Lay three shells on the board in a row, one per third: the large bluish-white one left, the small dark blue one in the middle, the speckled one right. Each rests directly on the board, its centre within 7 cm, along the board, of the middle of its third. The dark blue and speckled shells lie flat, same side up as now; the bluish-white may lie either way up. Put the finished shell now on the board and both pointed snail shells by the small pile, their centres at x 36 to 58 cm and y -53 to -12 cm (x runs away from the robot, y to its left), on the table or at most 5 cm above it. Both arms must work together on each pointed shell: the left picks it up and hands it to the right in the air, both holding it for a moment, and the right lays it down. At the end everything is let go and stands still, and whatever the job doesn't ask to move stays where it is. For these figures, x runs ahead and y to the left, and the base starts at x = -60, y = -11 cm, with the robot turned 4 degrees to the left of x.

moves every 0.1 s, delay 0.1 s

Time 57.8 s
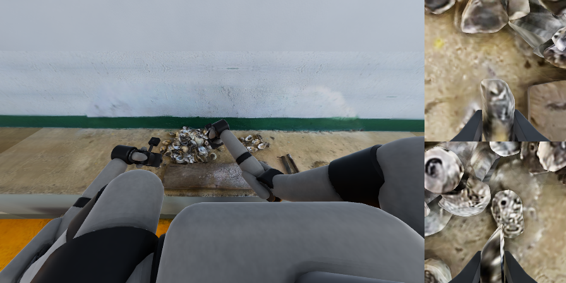C546 R507637377495590544585481549014e548590290 L428638346509587549598500483019e422584243

hold
hold
R500500496502498499490
R500499492502496498490
R502499484505492496490
R505499477506490495490
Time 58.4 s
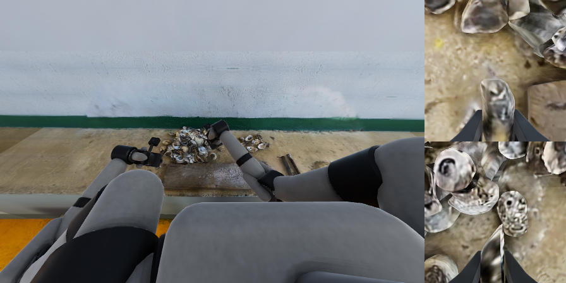C546 R506635375494588547582477553014e553592287 L428638346509587549598500483019e422584243

R506501469508487493490
R508502465509485492490
R507501464510484491490
R509499467510485491490
R508497468511485491490
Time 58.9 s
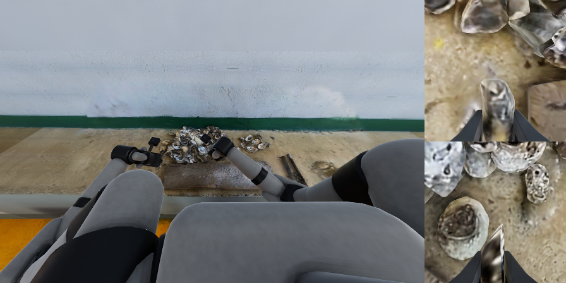C546 R507635357490581558562459567014e570595279 L428638346509587549598500483019e422584243

R508495469511485491490
R508495469511485491490
R508493471512485492490e533489486
R508494470512484492490e531488485
R506498468510485492490
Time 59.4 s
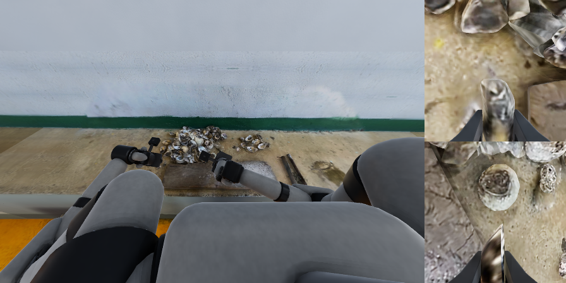C546 R509632341483569570535438570014e585591273 L428638346509587549598500483019e422584243

R505501479505491495490
R505502488505494497490
R502502491506494498490
R502508484504494497490e508500486
R503506491503497498490e503503487
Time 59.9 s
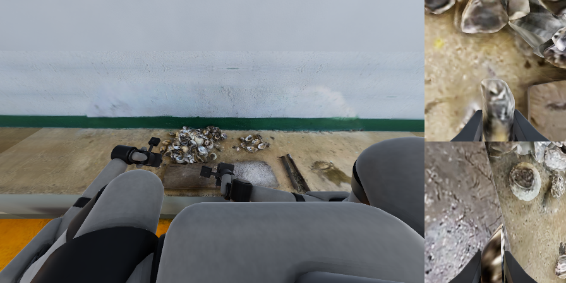C546 R510635331477564573521430568014e593588269 L428638346509587549598500483019e422584243

R501510491
R499508494
R500508495501499500490
R501508496
R502507497e499505489
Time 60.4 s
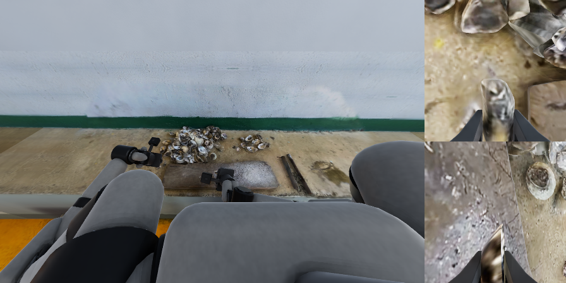C546 R510639328476565572520430569014e593590265 L428638346509587549598500483019e422584243

R502507497e499506488
R501508496
R500507497
R501504500500499499514
R501501501500499499513
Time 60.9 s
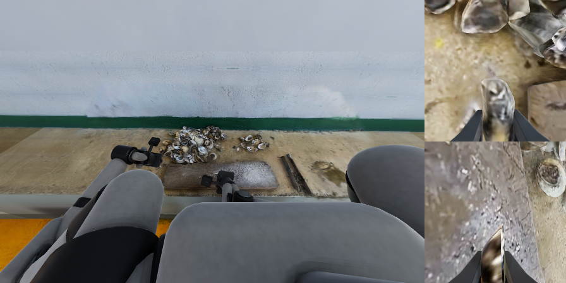C546 R510642327476564573520430569014e593592261 L428638346509587549598500483019e422584243

R500499501501500499512e499501496
Re499502496
hold
hold
hold
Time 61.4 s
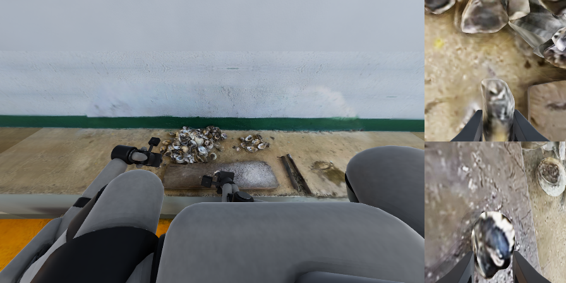C546 R510642327477564573519429568025e593592261 L428638346509587549598500483018e422584243

hold
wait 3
R502496497500498501500 L504497500499501499490
R503492493500497501500 L507496500498503498490
R504481490499492502500 L517492500496508495490
R502472489499488504500 L525488502494512493490
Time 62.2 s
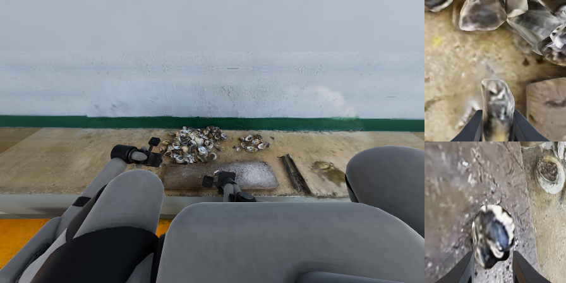C546 R511640325472564571517430570025e597588261 L430637346513588546598497479018e420581246

R502468504501484505525 L531485503492515491490
R502474513500482505525 L533482503492516490490
R502480525500481504515 L531480503492516491490
R501481534501481505500 L531481503492516491490
R501489521501489503500 L517487503495509495490
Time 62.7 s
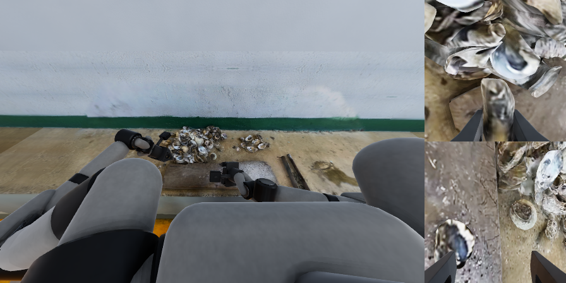C546 R509627332444559558502431572049e608574266 L449630346539588525585475455018e416570256

R501493520500489502500e505480514 L515486505496508496490
R496493523499483505500e502481517 L524486503493512493490
R501489525501489503500 L520489502495510494490
R501486527502490503500 L518485508497509495490
R492489522498483506500 L528488505494513492490
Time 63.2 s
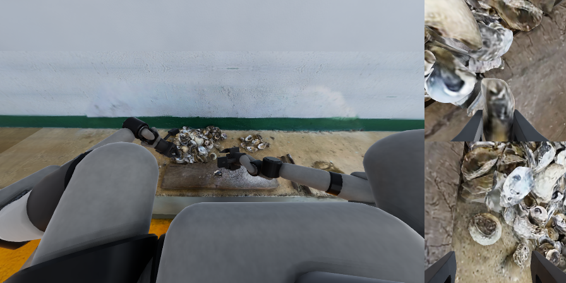C546 R508624342430555544490431571049e609568272 L457626347549587511575464445018e416562266

R500492524500490503500 L526490503495510493490
R500487522502491503500 L525488508497509494490
R492488516500486505500 L530493505495512493490
R498493518499492503500 L528495503495510493490
R499490514501496502500 L529493505496511493490
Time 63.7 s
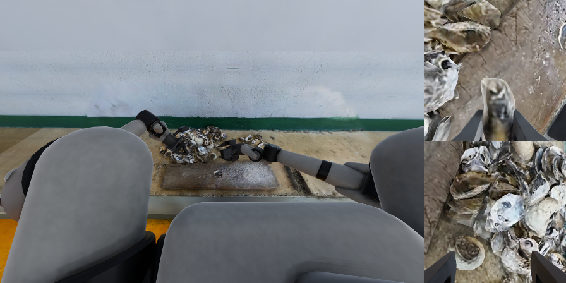C546 R509622352420552530481430569049e606569277 L470623347559580493560450437018e420558275

R494490506500495503500 L532493505494513492490
R497495505499496502500 L528493504496510493490
R500494505 L529492503496510493490
R498494501 L526495501495511494490
R499496500 L527496502495511494490
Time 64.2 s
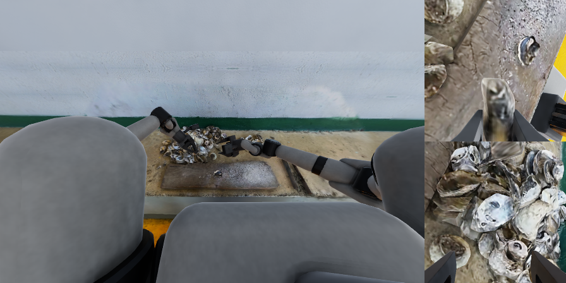C546 R508621355418550526478430568049e604569280 L482622349565571473541438433018e427558285

R499496500 L520495502497507496490
R499496501 L514496502498505497490
R499496501 L513497500497505497490
R499496500 L513498500497506497490
R499496500 L514497499498506497490e511490511
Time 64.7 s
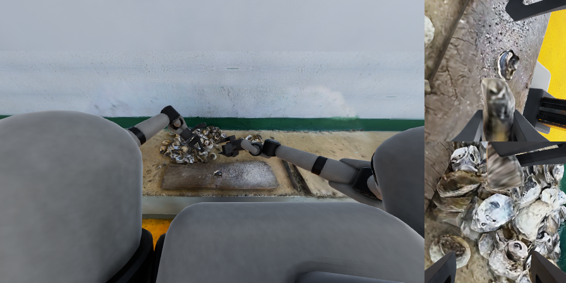C546 R508621355418550526478430568049e604569280 L490620349566565463529432433018e433557291

R499496500 L511497500498504498490e509488510
R499496500 L507497502499502498490
R499496500 L508497502499503498490
R499496500 L510497500498504497490
R499496501 L509498499498504498490
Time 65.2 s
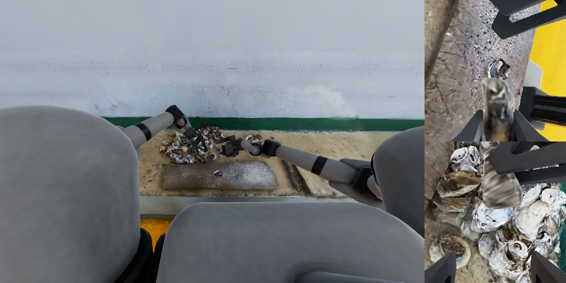C546 R508620355417550526478430568049e604569280 L494620350567562458524430433018e437555294

R500497500 L506499499e506491505
R500498500 L502499499e503491503
L500498501
L501498501
hold
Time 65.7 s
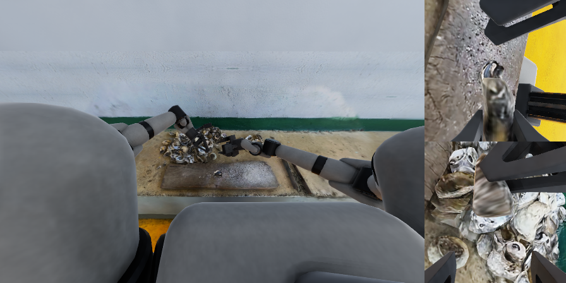C546 R507620355417550526478430568049e604569280 L495620349566561456522428434018e439553296

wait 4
R496499500
R492500499
R487500498
R485502497
R485503495
R490501497
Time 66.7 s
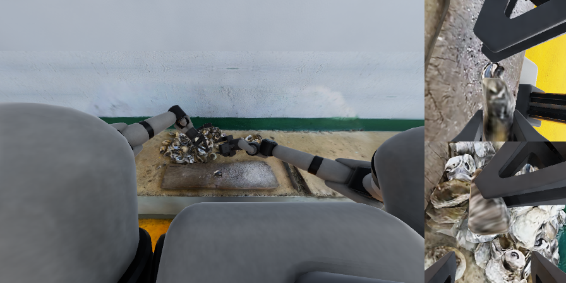C546 R503620355417550526479430568049e602570281 L495620349566561456522429434018e439553296

R493501497
R493502497
R491501496
R491500496
R493501497
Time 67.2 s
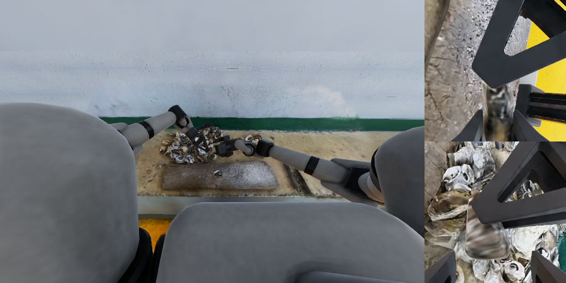C546 R499620354417550526479430568049e601571282 L495620349566561456522429434018e439553296

R494502497
R494502497
R496501497501500499460
R497501498501500499460
R499501499500500500465
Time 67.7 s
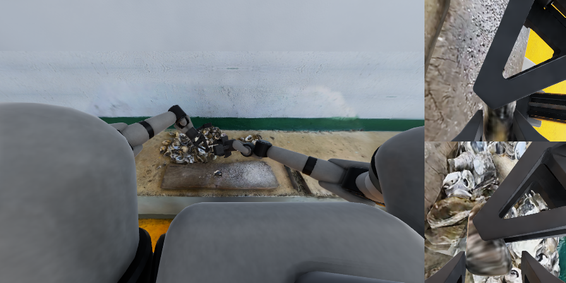C546 R498620353417550526478430568032e600572282 L495620350566561456522429433018e439553296

R499499499500500500473
R498500499500500500473
R498500499500500500473
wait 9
L500499500500500500540
L500499500500500500540
L500499500500500500539
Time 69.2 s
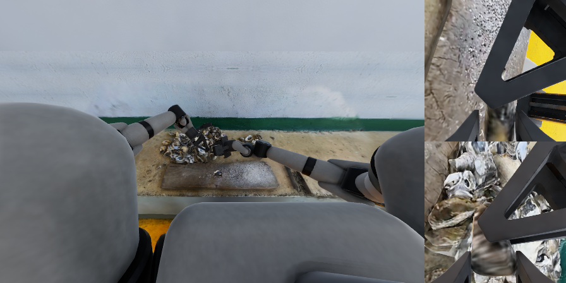C546 R497620353417550526479430568028e600572282 L495620350566561456522429433043e439553296

R503501501 L500499500500500500519
R504501501 L499499500500500500505
R503501501
R502500501
R502500501
R502500501
R502500501
R508500503 L495499498
R514500505 L489499497
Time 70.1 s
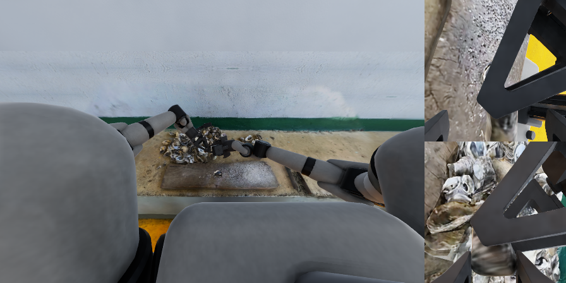C546 R497620353417550525479430568028e600572282 L495620350566561456522429433062e438553296

R526501507498503500490 L482499496501502500500
R536502511497507500490 L478500496502503501500
R530503508497506500490 L483500496502503501500e493487497
R528503506495507502490 L488501499504505502500e498486500
R530503506492510503490 L489500505507507502500
